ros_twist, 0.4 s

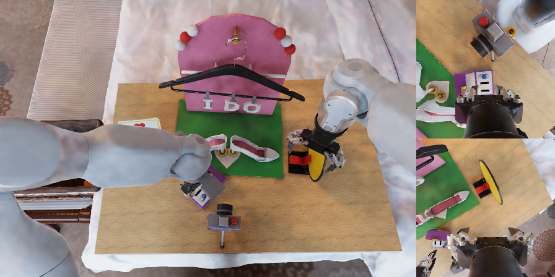R 462 -181 332, -14 0 -99, -44 -90 7, 100. L 385 111 183, 0 0 -100, -78 62 0, 45. Camera 167 26 1077, 40 8 -91, 14 -99 -2

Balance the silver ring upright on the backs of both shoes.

right_twist: {linear: {x: 0.000, y: 0.001, z: 0.000}, angular: {x: 0.00, y: 0.00, z: 0.00}}
right_gripper: {position: 0.101}
left_twist: {linear: {x: -0.003, y: -0.030, z: -0.003}, angular: {x: 0.00, y: 0.00, z: 0.07}}
left_gripper: {position: 0.044}
